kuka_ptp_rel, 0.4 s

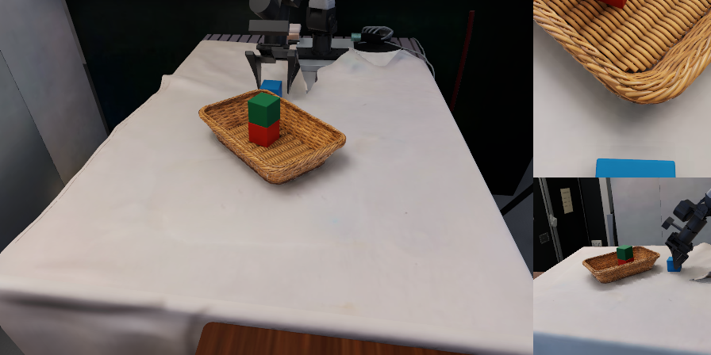R joints -26 87 39 -6 -14 -18, 301 -114 32, 62 -3 -79, -5 -100 -1, 74. Camera 1209 17 453, -77 -14 -62, -15 99 -3

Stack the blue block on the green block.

PTP_REL {A1 0.08, A2 0.42, A3 -0.15, A4 0.65, A5 0.06, A6 0.09}
GRIP(29.5)
